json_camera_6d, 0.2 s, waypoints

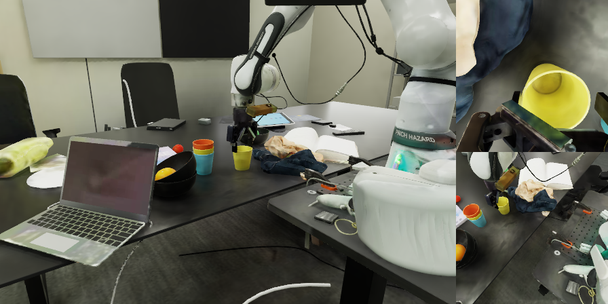R 57 -8 1137, 0 96 29, -69 21 -69, 88. Camera 418, 0 -95 -30
{"arm": {"position": [0.057, -0.008, 1.137], "rotation": [0.724, 0.195, -0.661, -0.689, 0.208, -0.694], "gripper": 0.088}}

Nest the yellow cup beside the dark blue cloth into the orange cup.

{"arm": {"position": [0.057, -0.009, 1.141], "rotation": [0.726, 0.209, -0.655, -0.688, 0.222, -0.691], "gripper": 0.089}}
